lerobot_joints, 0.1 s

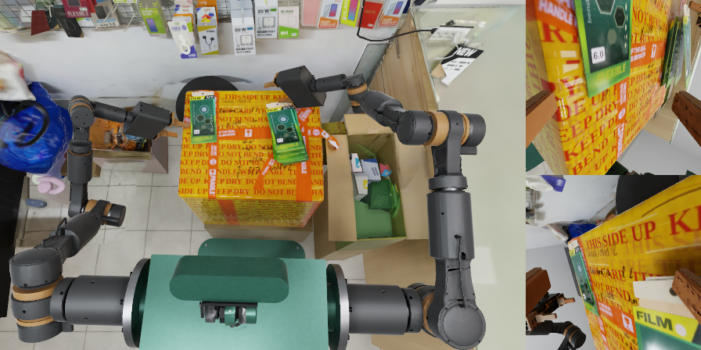R joints 11 91 97 57 65 47 -30, 629 -71 71, 22 74 -63, -19 -60 -78, 72. L joints -119 -83 102 -108 -64 101 -48, 492 225 59, 7 -79 -61, 5 -61 79, 71. Camera 30 -41 1020, 32 0 -95, 3 -100 1
{"right_j1.pos": 11.1, "right_j2.pos": 91.2, "right_j3.pos": 96.8, "right_j4.pos": 57.2, "right_j5.pos": 64.9, "right_j6.pos": 46.7, "right_j7.pos": -29.8, "right_grip.pos": 100, "left_j1.pos": -119.3, "left_j2.pos": -83.5, "left_j3.pos": 102.4, "left_j4.pos": -107.9, "left_j5.pos": -63.8, "left_j6.pos": 101.4, "left_j7.pos": -48.2, "left_grip.pos": 98}

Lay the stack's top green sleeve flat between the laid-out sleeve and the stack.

{"right_j1.pos": 11.1, "right_j2.pos": 91.2, "right_j3.pos": 96.8, "right_j4.pos": 57.2, "right_j5.pos": 64.9, "right_j6.pos": 46.7, "right_j7.pos": -29.8, "right_grip.pos": 100, "left_j1.pos": -119.6, "left_j2.pos": -83.4, "left_j3.pos": 102.4, "left_j4.pos": -108.1, "left_j5.pos": -63.8, "left_j6.pos": 101.7, "left_j7.pos": -48.5, "left_grip.pos": 98}
